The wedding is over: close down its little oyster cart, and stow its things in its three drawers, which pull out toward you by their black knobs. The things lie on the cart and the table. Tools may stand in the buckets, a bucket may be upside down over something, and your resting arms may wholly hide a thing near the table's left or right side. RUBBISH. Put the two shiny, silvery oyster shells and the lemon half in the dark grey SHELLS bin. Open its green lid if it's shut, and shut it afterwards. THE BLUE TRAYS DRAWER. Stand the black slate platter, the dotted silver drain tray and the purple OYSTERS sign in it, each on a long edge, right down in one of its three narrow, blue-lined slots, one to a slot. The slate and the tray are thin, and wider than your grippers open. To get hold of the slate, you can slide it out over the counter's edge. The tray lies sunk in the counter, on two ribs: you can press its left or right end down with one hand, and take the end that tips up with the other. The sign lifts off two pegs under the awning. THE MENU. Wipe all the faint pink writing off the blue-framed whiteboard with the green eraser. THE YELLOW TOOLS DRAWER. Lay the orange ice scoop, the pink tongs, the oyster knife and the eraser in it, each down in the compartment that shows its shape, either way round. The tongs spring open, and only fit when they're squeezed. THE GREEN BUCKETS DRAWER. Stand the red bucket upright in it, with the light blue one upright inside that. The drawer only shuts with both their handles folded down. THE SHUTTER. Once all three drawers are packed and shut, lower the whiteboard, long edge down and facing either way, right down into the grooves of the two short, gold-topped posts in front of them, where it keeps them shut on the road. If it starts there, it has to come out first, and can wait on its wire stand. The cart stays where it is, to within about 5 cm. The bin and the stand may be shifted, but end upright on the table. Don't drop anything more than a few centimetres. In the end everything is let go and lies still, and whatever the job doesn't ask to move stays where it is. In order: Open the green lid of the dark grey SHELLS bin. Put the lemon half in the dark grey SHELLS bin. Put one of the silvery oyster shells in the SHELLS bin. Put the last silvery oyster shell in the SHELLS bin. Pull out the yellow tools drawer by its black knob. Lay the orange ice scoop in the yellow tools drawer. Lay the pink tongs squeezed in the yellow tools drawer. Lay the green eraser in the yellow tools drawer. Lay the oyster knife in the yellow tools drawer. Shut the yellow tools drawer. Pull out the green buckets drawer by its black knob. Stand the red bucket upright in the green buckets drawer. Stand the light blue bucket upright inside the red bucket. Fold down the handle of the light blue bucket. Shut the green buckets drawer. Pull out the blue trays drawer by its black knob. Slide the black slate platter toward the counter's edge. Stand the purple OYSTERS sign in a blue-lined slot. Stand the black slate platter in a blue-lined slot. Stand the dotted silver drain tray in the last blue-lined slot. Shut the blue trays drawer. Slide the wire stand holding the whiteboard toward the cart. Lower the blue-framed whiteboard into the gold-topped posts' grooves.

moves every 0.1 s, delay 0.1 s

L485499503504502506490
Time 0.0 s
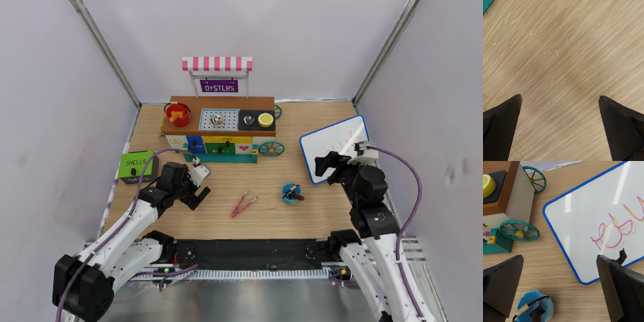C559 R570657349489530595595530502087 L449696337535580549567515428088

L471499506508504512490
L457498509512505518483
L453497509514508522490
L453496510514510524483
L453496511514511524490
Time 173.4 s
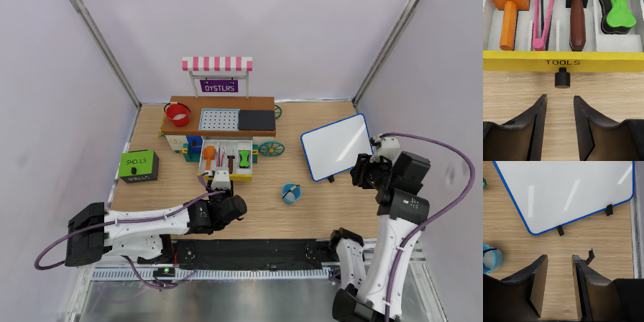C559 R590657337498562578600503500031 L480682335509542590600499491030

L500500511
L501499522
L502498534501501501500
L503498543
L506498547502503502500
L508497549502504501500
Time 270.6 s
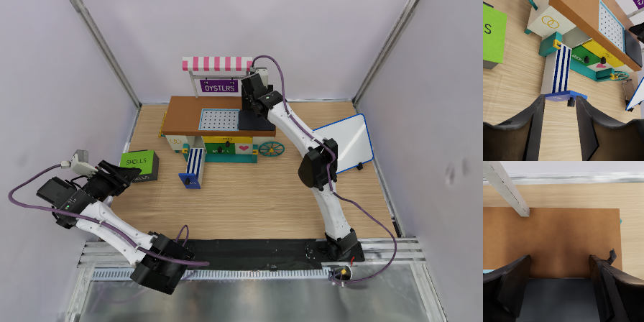C559 R512668423501562578600502497069 L410652336525530592575433502034

hold
R500501499
R500502497
R500502496
R500502495
R500502491
R500502486
R501502482497499499500
R501502477495498499500
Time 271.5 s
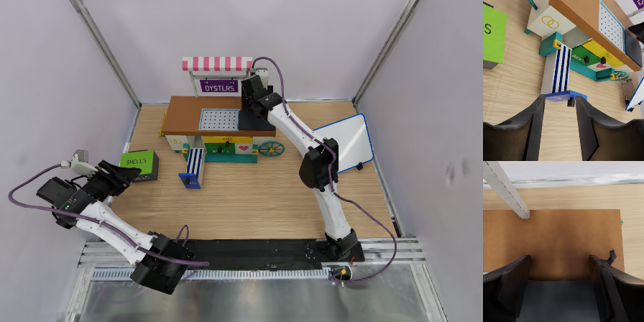C559 R512668423502560580600503496069 L410652336525530592575433502034

R500502474493498499500
R500502472493498499500
R500502472493498499500
R501502472493498499500
R501503474493498499500
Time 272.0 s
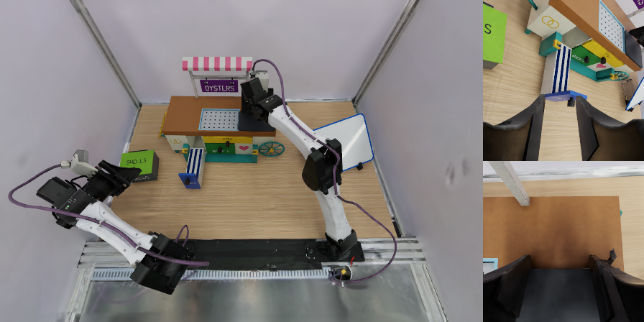C559 R512668418502561579600503495069 L410652336525530592575433502034

R500503475493498499500
R501504475492498499500
R501504474492498499500
R501504475492498499500
R501505477493497499500
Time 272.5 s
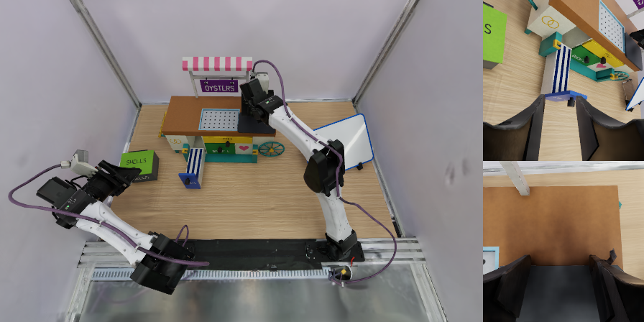C559 R512667415502563578600503495069 L410652336525530592575433502034

R501505480493497498500
R501505482494497498500
R500505483494497498500
R500505484494497498500
R500505485494497498500
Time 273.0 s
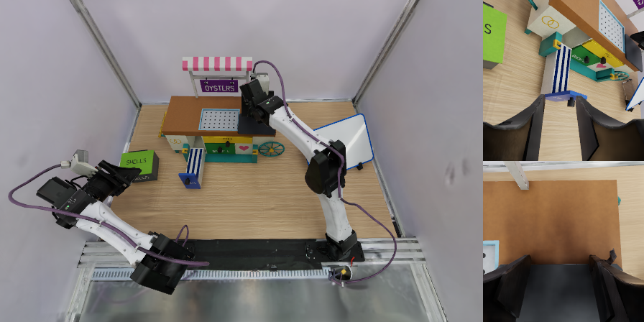C559 R512667413502564577600503495069 L410652336525530592575433502034

R500506488495498499500
R501506492496498499500
R501506497
R501505500
R501505502
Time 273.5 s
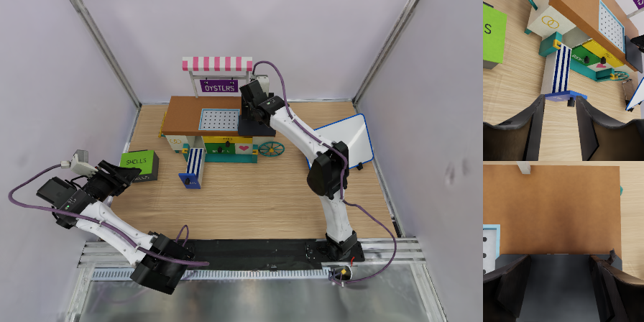C559 R512667409500567574600503497069 L410652336525530592575433502034

R501505502
R501505502
R501505501
R501504501
R501504502
R501504501
R501504501
R501504501
R501500502
R501496502
R500495505
R499494508
R499494513500501500500
R499495516
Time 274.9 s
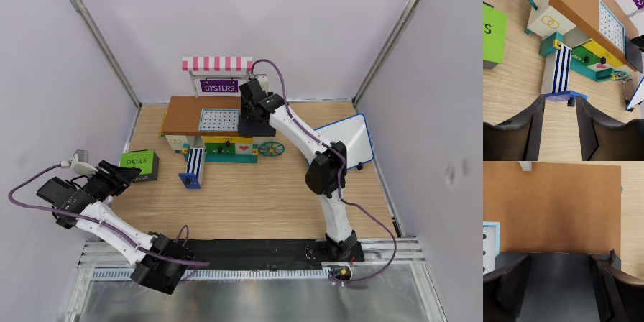C559 R511667409501569572600501499069 L410652336525530592575433502034

R499495516501501502500
R501497514502502502500
R502499512502502502500
R502501511503503502500
R502502511503503502500
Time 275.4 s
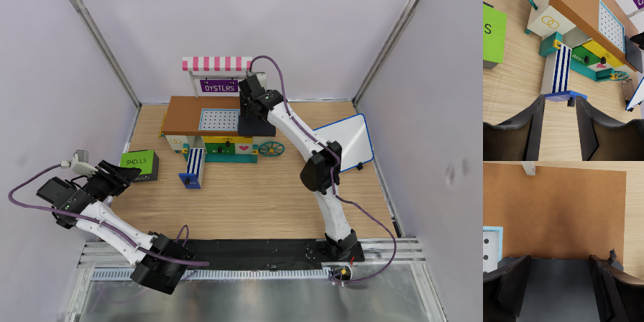C559 R511667411500571571600501500069 L410652336525530592575433502034

R502504511503503502500
R502505511503503502500
R502506511503503502500
R502507510503503502500
R503507509502503501500
R503507507501503501500
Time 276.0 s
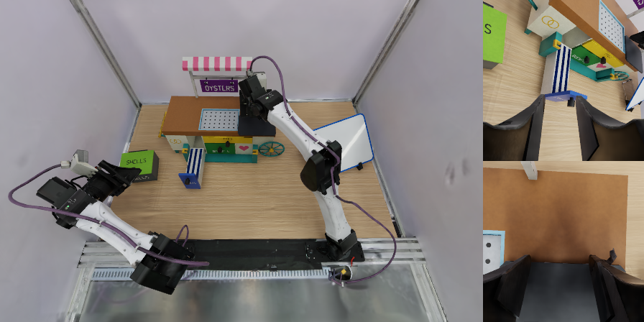C559 R510667412499569572600502500069 L410652336525530592575433502034

R504507505501503500500
R503505504
R502505504
R502503502
R502502501
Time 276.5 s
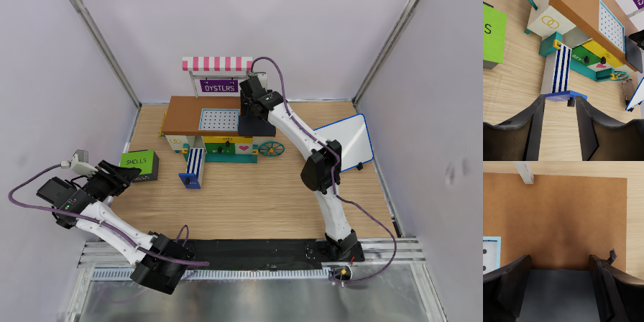C559 R511668413499569573600502499069 L410652336525530592575433502034

R501502500
R501502500
R501502501
R502502501
R502502501
R502502501
R502502501
R501502501
R501502501
R502502500
R504503500
R505504500
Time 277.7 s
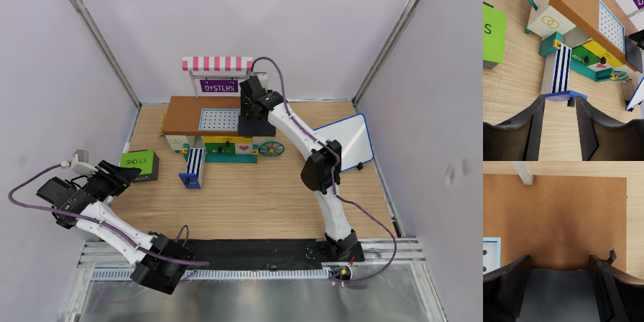C559 R511668414499568573600503498069 L410652336525530592575433502034

R505504499
R505504497
R504504494
R504504492
R504504490497500499500
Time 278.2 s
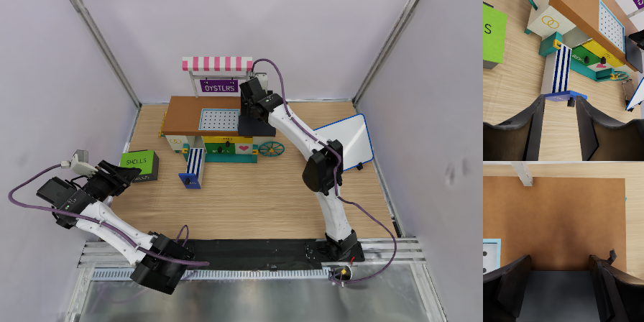C559 R511668414500566575600503497069 L410652336525530592575433502034

R503504488497500499500
R502504486496500499500
R502504484496500499500
R502504483495500499500
R504504484494500499500
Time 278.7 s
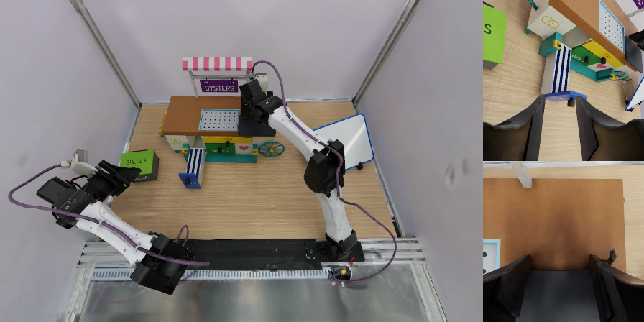C559 R511668414501564577600503496069 L410652336525530592575433502034

R503504485494499499500
R503504485494499499500
R503504485494499499500
R503504485494499499500
R503504486494499499500
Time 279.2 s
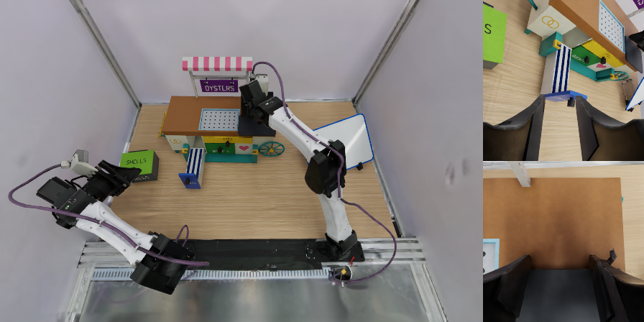C559 R511668413501564577600503496069 L410652336525530592575433502034

R503504486493499499500
R503504485493499499500
R503504486493499499500
R503504486493499499500
R503504486494499499500
R503504486494499499500
R503504486493499499500
R502504486494499499500
R502504487494498499500
R501504489494498499500
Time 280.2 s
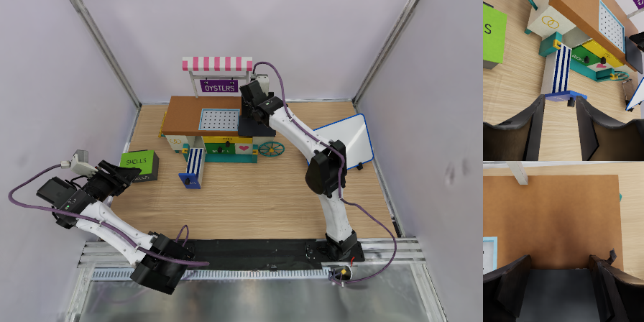C559 R512668413502565576600503495069 L410652337525530592575433502034

R500504489495498499500
R500504489495498499500
R501504490495498499500
R501504489495498499500
R500504489495498499500
R500504489495498499500
R500504490495498499500
R500504492496498499500
